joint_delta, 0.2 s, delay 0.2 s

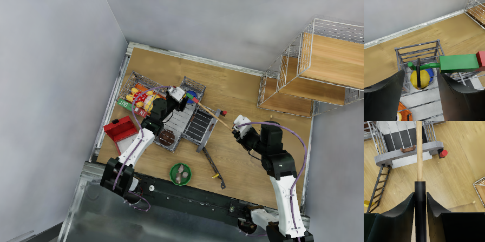R joints 23 90 97 -59 -23 -34, 335 -115 264, 38 58 -72, 88 -47 9, 18. L joints -14 95 60 22 14 4, 483 155 191, 87 -45 -22, -46 -89 0, 54. Camera 172 93 1117, 19 4 -98, 23 -97 0

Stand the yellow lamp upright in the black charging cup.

R500500500500500500482 L501498498495500498501
